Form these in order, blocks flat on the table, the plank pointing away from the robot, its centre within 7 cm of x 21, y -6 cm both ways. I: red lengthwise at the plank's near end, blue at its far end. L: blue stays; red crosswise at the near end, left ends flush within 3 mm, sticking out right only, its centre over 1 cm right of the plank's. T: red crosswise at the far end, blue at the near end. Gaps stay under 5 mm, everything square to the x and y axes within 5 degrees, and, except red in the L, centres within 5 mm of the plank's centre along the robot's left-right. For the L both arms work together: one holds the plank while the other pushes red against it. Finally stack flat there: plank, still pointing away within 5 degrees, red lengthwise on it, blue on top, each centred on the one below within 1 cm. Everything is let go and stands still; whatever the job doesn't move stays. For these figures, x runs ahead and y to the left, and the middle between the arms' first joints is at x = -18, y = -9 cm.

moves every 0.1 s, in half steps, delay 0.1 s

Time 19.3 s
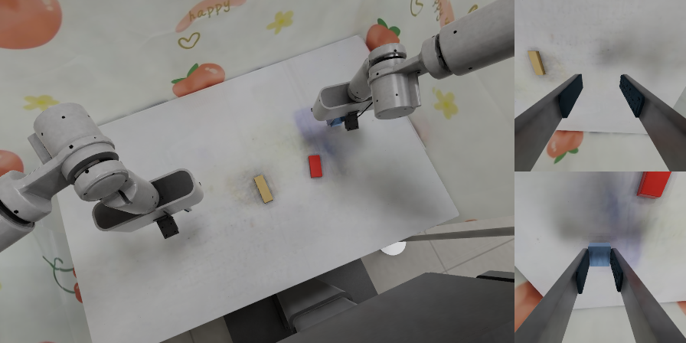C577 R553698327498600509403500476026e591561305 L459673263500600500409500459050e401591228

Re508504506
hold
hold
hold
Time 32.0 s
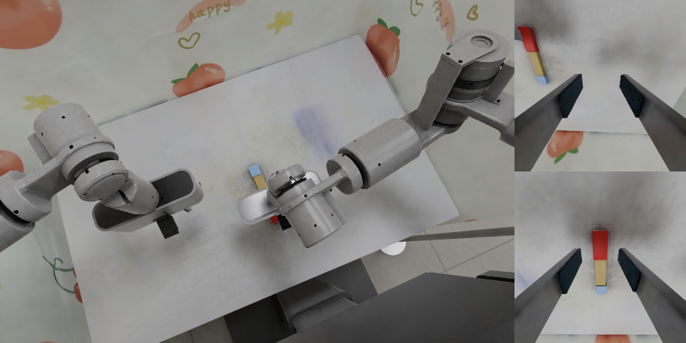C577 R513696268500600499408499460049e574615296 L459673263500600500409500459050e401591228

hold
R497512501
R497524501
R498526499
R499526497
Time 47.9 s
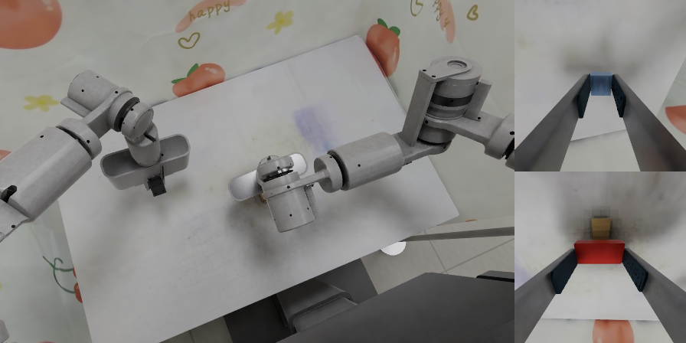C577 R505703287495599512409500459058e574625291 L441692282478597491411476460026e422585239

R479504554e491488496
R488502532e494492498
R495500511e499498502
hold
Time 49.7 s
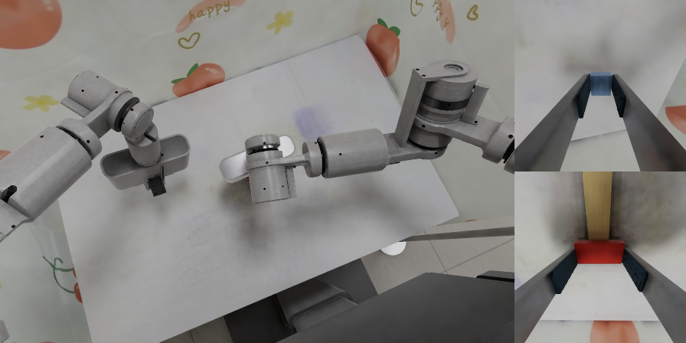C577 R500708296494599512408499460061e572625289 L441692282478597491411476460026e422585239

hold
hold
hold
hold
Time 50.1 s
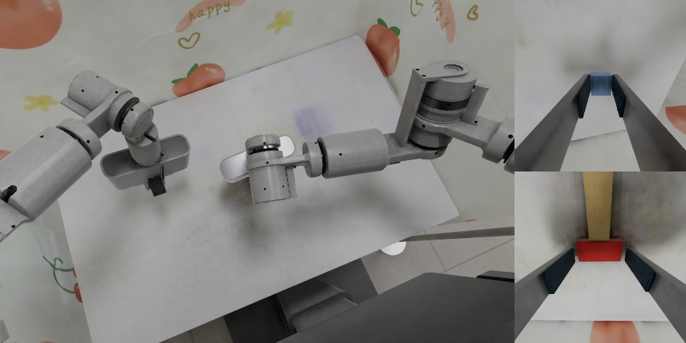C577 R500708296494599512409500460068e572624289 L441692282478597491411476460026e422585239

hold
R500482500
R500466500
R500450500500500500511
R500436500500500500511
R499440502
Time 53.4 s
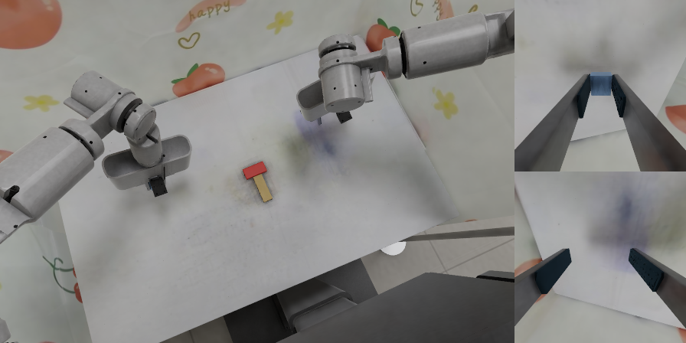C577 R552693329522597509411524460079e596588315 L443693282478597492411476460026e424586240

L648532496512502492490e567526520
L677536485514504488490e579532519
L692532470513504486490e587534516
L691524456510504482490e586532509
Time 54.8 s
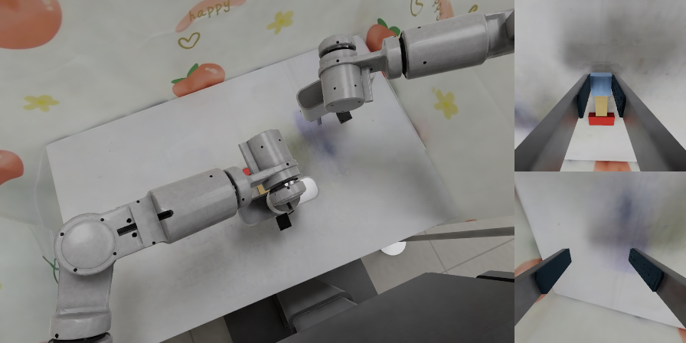C577 R552693329522597509411524460079e596588315 L512703270497600507408500460026e454598245

L497528497
L499518497
L499510502
L498510506e496522498
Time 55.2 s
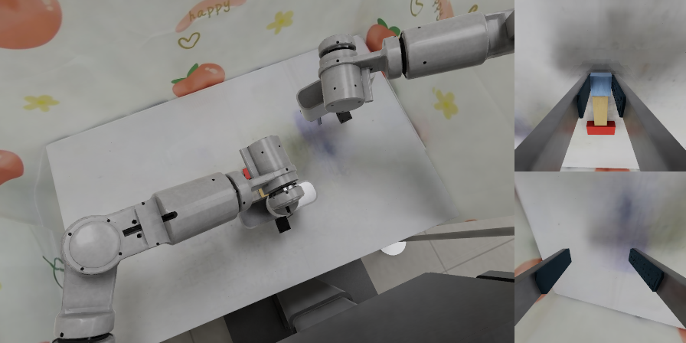C577 R552693329522597509411524460079e596588315 L512707269498600506408500460026e454600245

L497506507e494522498
L498502506
hold
L499502502
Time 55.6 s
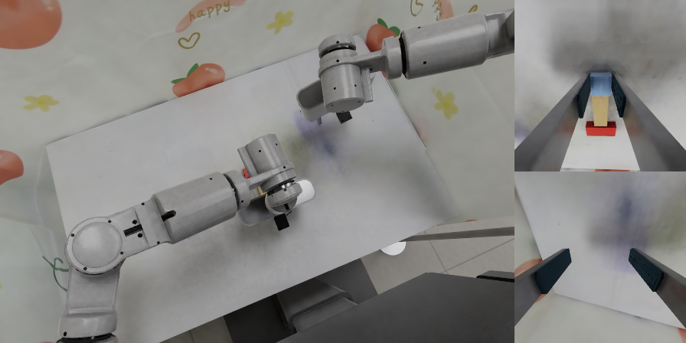C577 R552693329522597509411524460079e596588315 L512709270497600506408500460026e454603244

L499500502500500500514
L500500500500500500511
L500500500500500500505
hold
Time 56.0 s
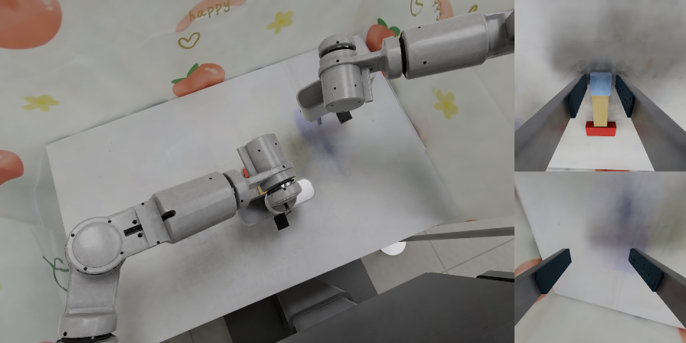C577 R552693329522597509411524460079e596588315 L511709270497600506408500460038e454603244

hold
hold
L500484500
L500466500
L499452502500500500540
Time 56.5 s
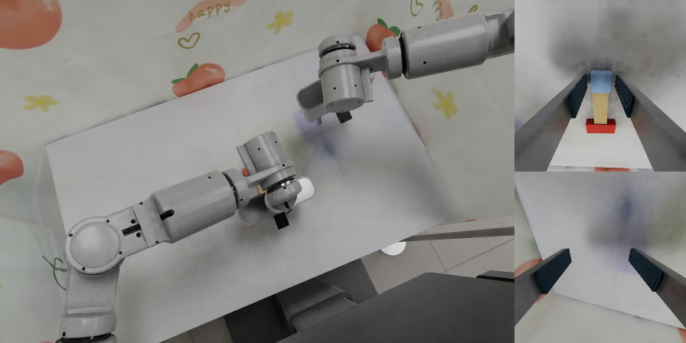C577 R552693329522597509411524460079e596588315 L511706271497600507408500460037e453602244

L500446500500500500540e488480502
L499460502500498500530e491490500
L502476501500500500517
L500488500
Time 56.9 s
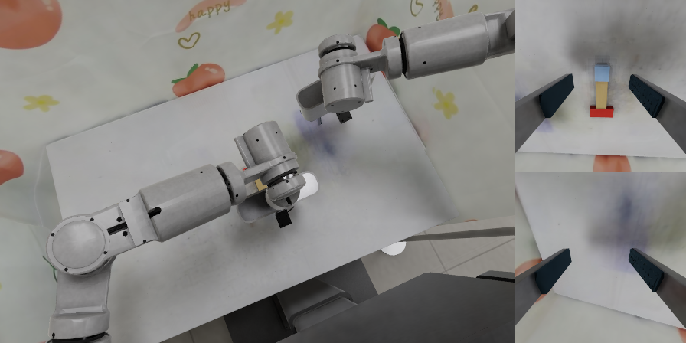C577 R552693329522597509411524460079e596588315 L511697271498600506409500460076e452598245

hold
hold
hold
L496504509e502502501
L488514532497498501500e507506499
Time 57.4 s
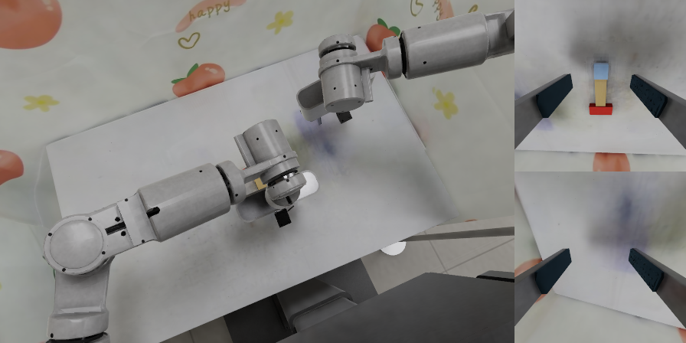C577 R552693329522597509411524460079e596588315 L511696271497600506408500460078e452598245

L476522560e515510500
L468524580e518512499
L466518588e520512498
L471510577503500499500e520510500
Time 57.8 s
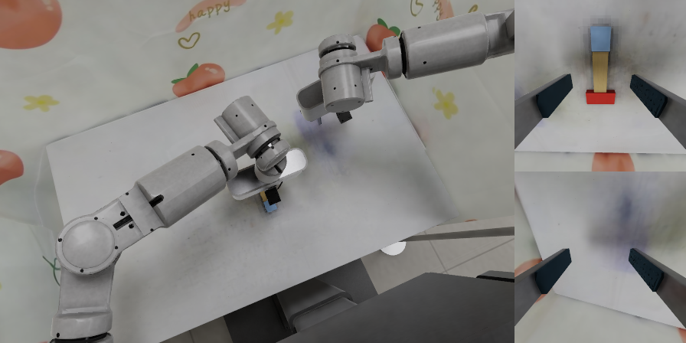C577 R552693329522597509411524460079e596588315 L505700285496600505408499460078e454599245

L480504550e509506500
L492502518e504504500
hold
hold
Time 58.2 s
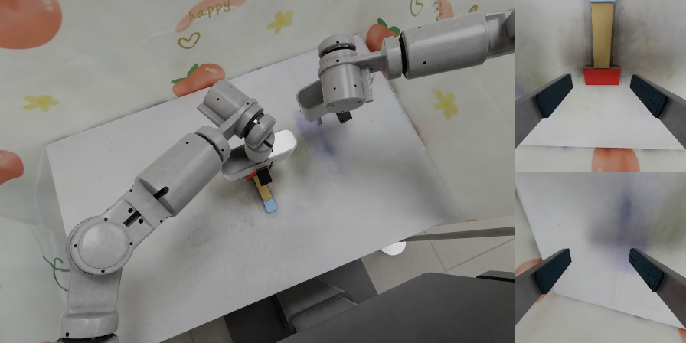C577 R552693329522597509411524460079e596588315 L502701294497600506408500460078e456601244

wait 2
L497512503
L493522506
L493522506
L497524503
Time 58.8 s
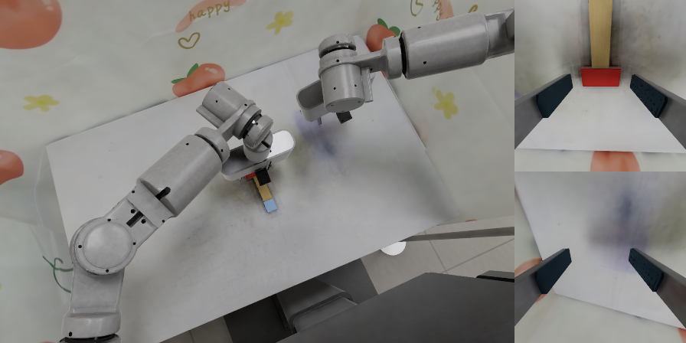C577 R552693329522597509411524460079e596588315 L501704295497600506408500460078e457603244

L500526500
L500518500
L500512500
L500506500500500500471
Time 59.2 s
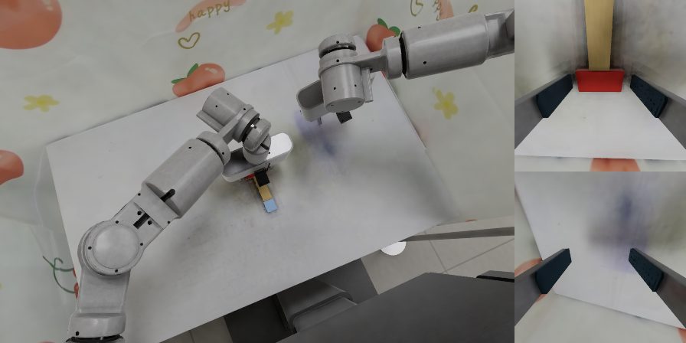C577 R552693329522597509411524460079e596588315 L500709295497600506409500460078e458606244

L500500500500500500471
L500500500500500500482
L500500500500500500491
L500500500500500500492
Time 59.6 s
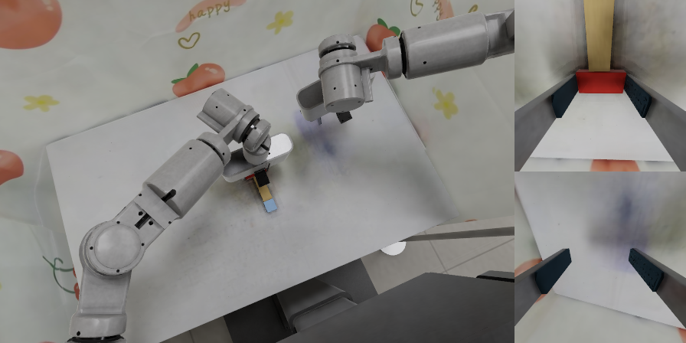C577 R552693329522597509411524460079e596588315 L500709295497600506409500460059e458606244

L500500500500500500492
L498480504
L497460507
L498474506499544502490
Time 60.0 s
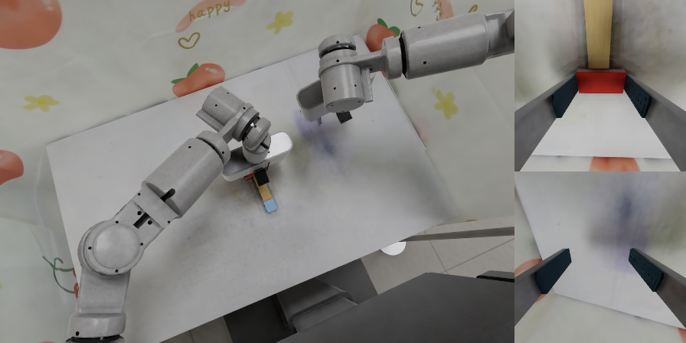C577 R552693329522597509411524460079e596588315 L500707296497600506409500459059e458605244

L499494502498590506490
L500500500498598506490
L500500500498596506490
L500500500497596507490
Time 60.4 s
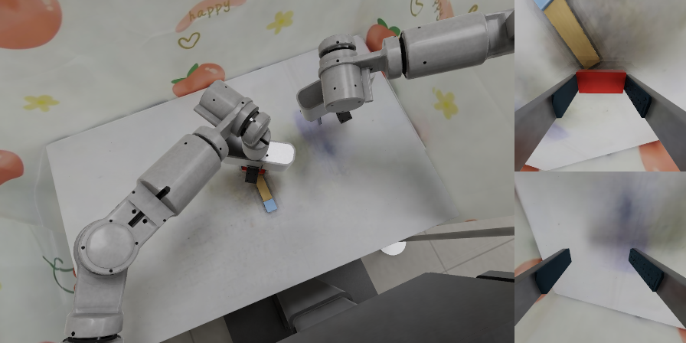C577 R552693329522597509411524460079e596588315 L500704296497600507403496523058e457604244

L500500500497596507490
L500500500498598506490
L500500500498596506490
L511484474497552497490
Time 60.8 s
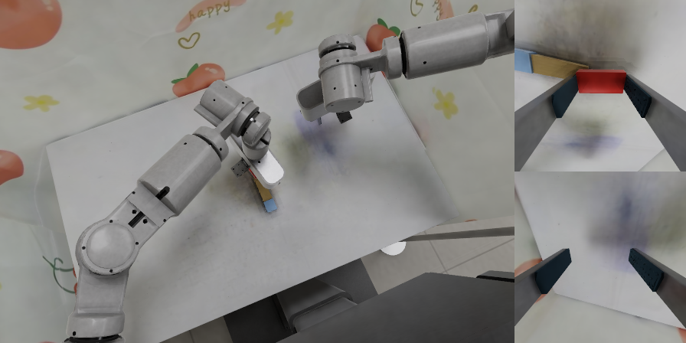C577 R552693329522597509411524460079e596588315 L500704296497600507448492585058e456604244

L521468450496508489490
L520466454498500490490
L517470460497502492490
L512478472498502495490
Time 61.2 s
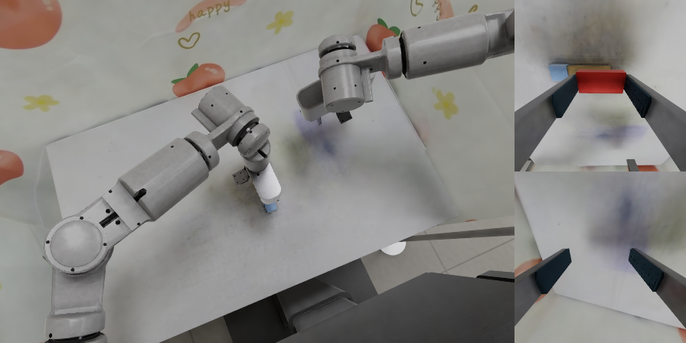C577 R552693329522597509411524460079e596588315 L504699288503600504459497591058e450600245

L507488483500500496490
L503494493
hold
hold
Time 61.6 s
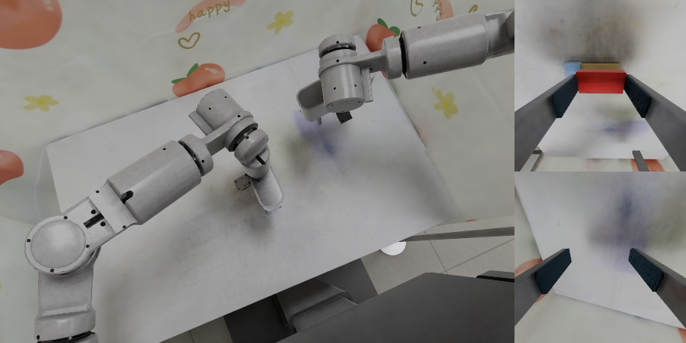C577 R552693329522597509411524460079e596588315 L506696283506600503459499591058e446598245

hold
L500512500
L501524498
L503528499
L503528499
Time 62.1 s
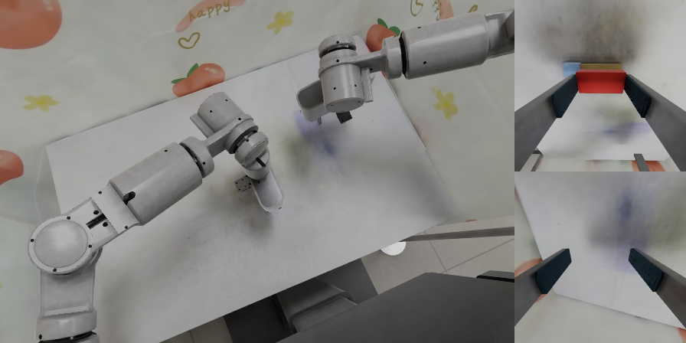C577 R552693329522597509411524460079e596588315 L506699283507600504459499591058e446600244

L501528498
L503522499
L501514498
L501512498
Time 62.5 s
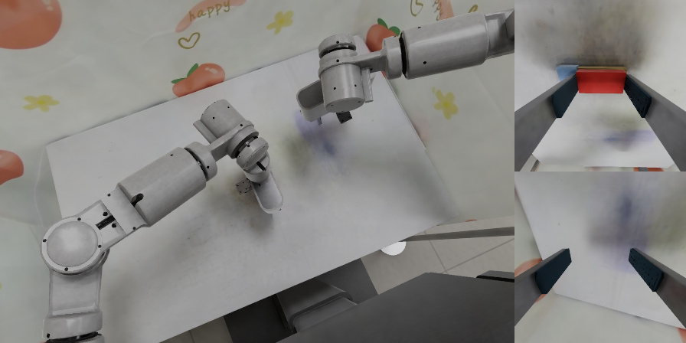C577 R552693329522597509411524460079e596588315 L506704283507600503459500591058e447603244

L500508500
hold
L500502500500500500514
L499502502500500500511
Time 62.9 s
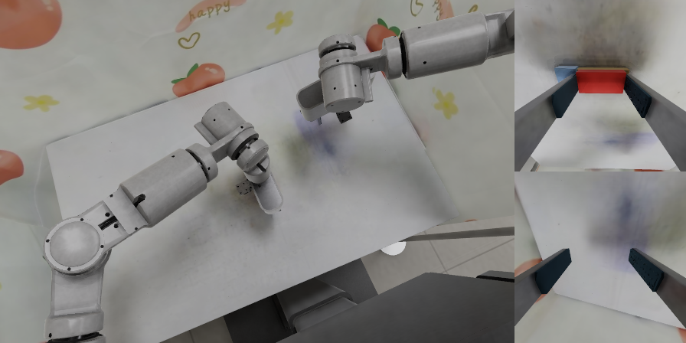C577 R552693329522597509411524460079e596588315 L506705283507600503459500591061e447604244

hold
hold
hold
hold
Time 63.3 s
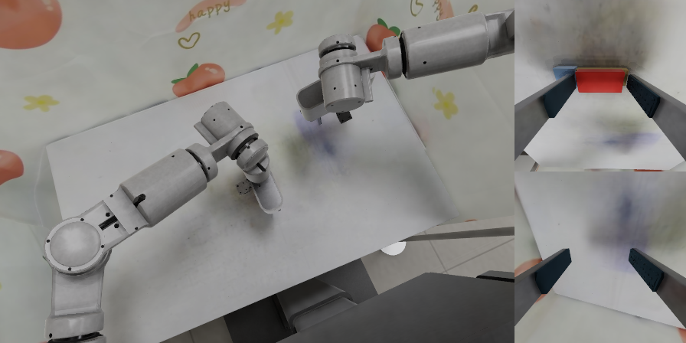C577 R552693329522597509411524460079e596588315 L506706283507600503459499591069e447604244

L500482500
L500466500
L499478502496456498500
L500496500494410498500
L500500500494402498500
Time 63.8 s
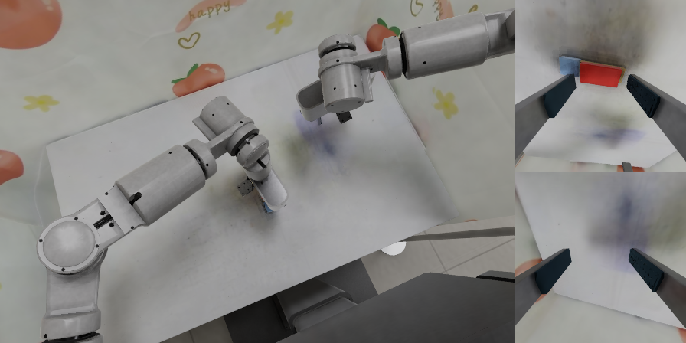C577 R552693329522597509411524460079e596588315 L507702283506600503437501578069e447601244

L500500500493404497500
L500498500493402497500
L500498500494402498500
L500500500494404498500
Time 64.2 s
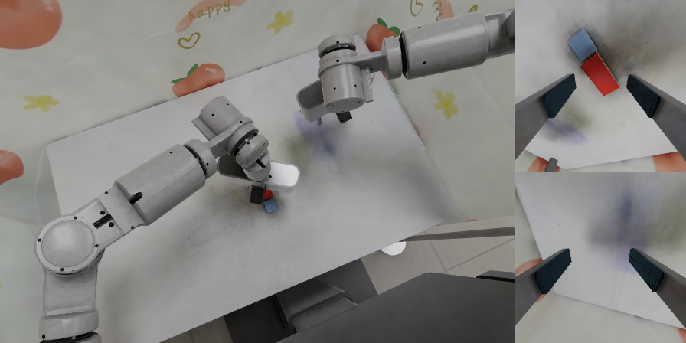C577 R552693329522597509411524460079e596588315 L506701283506600503401506510069e447600245

L499500502493404497500e500504500
L507486479495448502480e506492501
L518472453497494507480
L517468455497502507489
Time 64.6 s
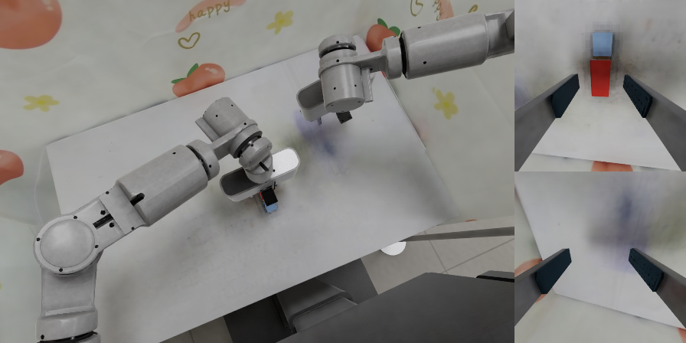C577 R552693329522597509411524460079e596588315 L506701282505600503409506459060e448598245

L515472461497500507500
L509482474
L506490485
L503496493
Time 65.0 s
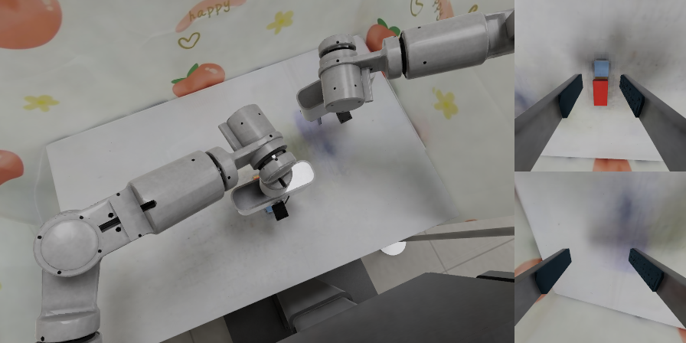C577 R552693329522597509411524460079e596588315 L511695273501600501409501460050e452593245

hold
hold
hold
L500512500
L501524498
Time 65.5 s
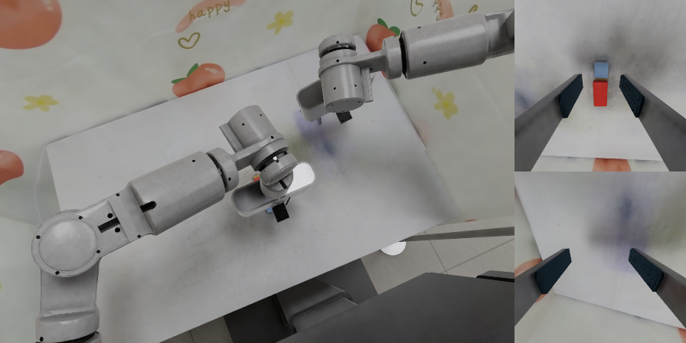C577 R552693329522597509411524460079e596588315 L511695272501600500409501460050e452592245

L501528498
L501528498
L501528498
L501526498
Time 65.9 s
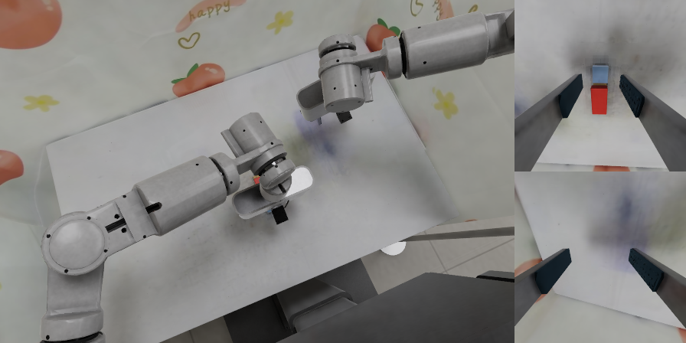C577 R552693329522597509411524460079e596588315 L511700271501600500409501460050e452596245

L501526498
L500524500e503530499
L500524500e503530499
L501526498
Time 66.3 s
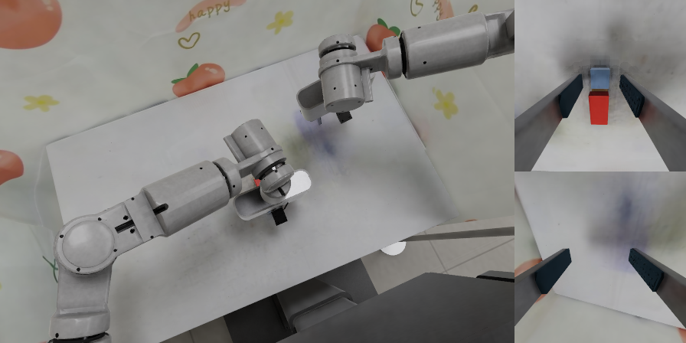C577 R552693329522597509411524460079e596588315 L511706271500600500408501460050e453600245

L501518498
L500512500
L500506500499500502468
L500502500499500502468
